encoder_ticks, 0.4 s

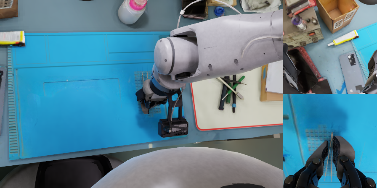R joints -160 84 117 -100 -95 -31 -21, 245 -119 24, -29 -3 -96, -6 100 -1, 7. L joints 109 -79 -122 -134 51 -30 -61, 356 336 219, 78 -24 -58, -29 -96 -1, 121. Camera 141 191 852, 15 -33 -93, -6 -94 33
228,3000,3383,912,965,1700,1810,7,3285,1144,664,528,2629,1706,1357,121

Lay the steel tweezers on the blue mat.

221,3028,3358,928,979,1735,1808,23,3285,1144,664,528,2629,1706,1357,121
